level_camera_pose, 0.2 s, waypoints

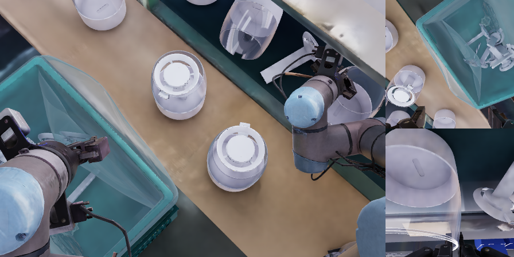R 397 905 455, 56 59 58, -70 -3 71, 10. L -219 642 174, -9 88 46, -98 1 -21, 87. Camera 1066, 0 95 31, 100 0 0
R599726364556559558430497571010 L445661293491588546402501479087

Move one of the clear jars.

R599722363556559558429497571000
